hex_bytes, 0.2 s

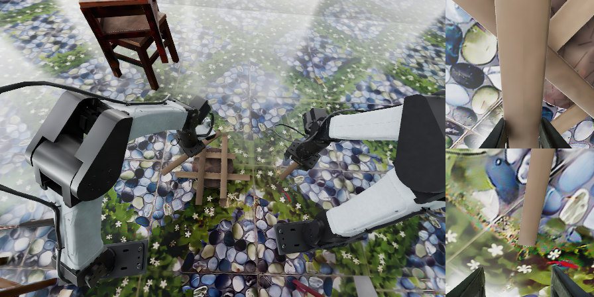R 308 617 228, 0 100 -2, 75 -1 -66, 49. L -85 616 266, 1 100 1, 64 0 -76, 24. Camera 724, 5 91 41, 100 -5 0

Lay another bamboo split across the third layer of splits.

9558C18D68007FC90B7E99DE8AD83E801809B8FFFF
